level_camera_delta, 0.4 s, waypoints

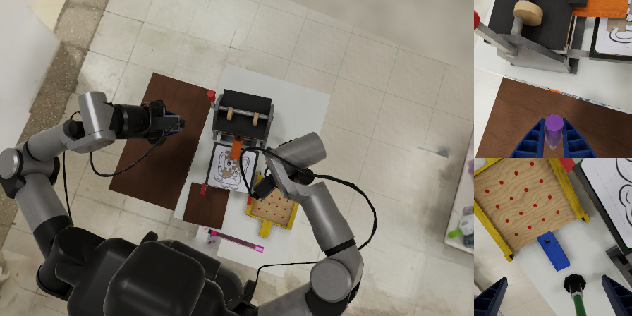R 127 1093 155, 0 100 -1, -69 0 73, 88. L -176 1082 298, 58 80 18, 1 22 -98, 15. Camera 1245, 0 98 18, 100 0 0

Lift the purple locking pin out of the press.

R460500520501481500460 L488500504518523510485
